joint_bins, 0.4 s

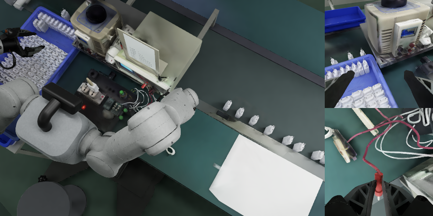R joints -112 69 74 -124 4 -27 5, 308 -272 181, 7 16 -98, 47 87 18, 12. L joints 133 -64 -166 -130 -17 49 -80, 257 399 283, 74 -31 -60, -39 -92 -1, 82. Camera 16 -393 1364, 23 13 -96, 51 -86 0

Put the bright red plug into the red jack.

165 142 150 102 102 120 126 0 128 128 128 128 128 128 128 255
